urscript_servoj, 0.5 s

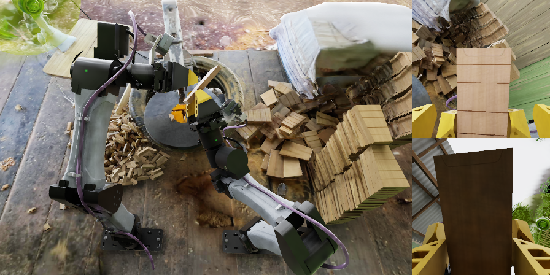R joints 38 68 33 75 8 87, 280 -7 439, 68 36 64, 54 35 -77, 53. L joints -6 94 122 -74 67 -9, 301 14 467, 18 -94 -28, -56 -33 76, 81. Camera -121 -29 928, 50 -1 -87, 2 -100 2
servoj([0.6718, 1.1899, 0.5818, 1.3062, 0.1355, 1.5121]) # right
rq_move(110) # right
servoj([-0.1079, 1.6320, 2.1330, -1.2876, 1.1646, -0.1648]) # left
rq_move(32) # left

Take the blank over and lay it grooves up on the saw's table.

servoj([0.6699, 1.1946, 0.5826, 1.3018, 0.1321, 1.5112]) # right
rq_move(128) # right
servoj([-0.1773, 1.6165, 2.0126, -1.0507, 1.1594, -0.3091]) # left
rq_move(30) # left
